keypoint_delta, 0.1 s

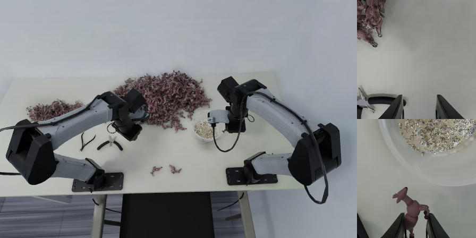R 202 731 353, 2 100 -2, 6 1 100, 21. L -202 760 339, 1 100 1, 80 0 -60, 31. Camera 837, -1 88 48, 100 1 0

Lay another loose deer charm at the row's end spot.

R467504427497502508498500499 L457500541505500504485500488
